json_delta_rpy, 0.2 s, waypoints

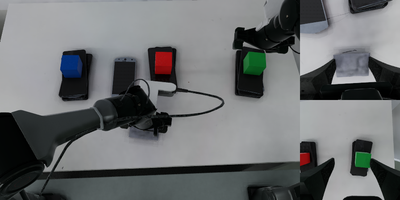R 395 -283 138, 32 4 -95, -9 -99 -7, 93. L 216 15 25, 12 -5 -99, -15 -99 3, 82. Camera -13 11 728, 40 -2 -92, -2 -100 1

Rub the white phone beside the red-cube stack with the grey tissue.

{"right": {"position": {"x": -5.1, "y": -14.9, "z": -4.8}, "rotation": {"roll": -1.1, "pitch": 3.9, "yaw": -1.9}, "grip": 1.00}, "left": {"position": {"x": -4.1, "y": 3.9, "z": -11.1}, "rotation": {"roll": 1.8, "pitch": 1.1, "yaw": -1.1}, "grip": 0.82}}
